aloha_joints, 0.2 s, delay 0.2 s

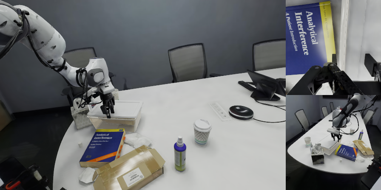R joints 15 48 -6 -96 2 142 78, 652 107 134, -4 -3 -100, 94 34 -4, 52. Camera 130 -528 648, 72 52 -46, 53 -84 -11
[0.258, 0.839, -0.107, -1.679, 0.037, 2.478, 1.359, 0.59]

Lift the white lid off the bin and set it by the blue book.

[0.251, 0.832, -0.095, -1.702, 0.050, 2.509, 1.358, 0.13]
